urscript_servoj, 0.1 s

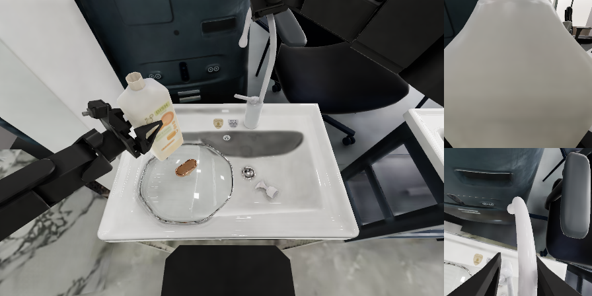R joints -74 15 70 -67 -59 -31 68, 771 -71 306, 57 8 -82, 28 -96 10, 34. L joints 9 -54 -40 105 47 -3 9, 524 200 198, 77 -63 -7, -64 -77 1, 60. Torso joints 34. Base. Camera 217 26 568, 51 0 -86, 0 -100 0
servoj([-1.2964, 0.2632, 1.2276, -1.1751, -1.0237, -0.5334, 1.1842]) # right
rq_move(169) # right
servoj([0.1607, -0.9442, -0.7007, 1.8377, 0.8188, -0.0538, 0.1562]) # left
rq_move(101) # left
set_torso([0.034])
set_base([0.000, 0.000, 0.0000])

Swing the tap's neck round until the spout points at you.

servoj([-1.3228, 0.2632, 1.2794, -1.1726, -1.0106, -0.3902, 1.1860]) # right
rq_move(168) # right
rq_move(205) # left
set_base([0.000, 0.000, 0.0003])
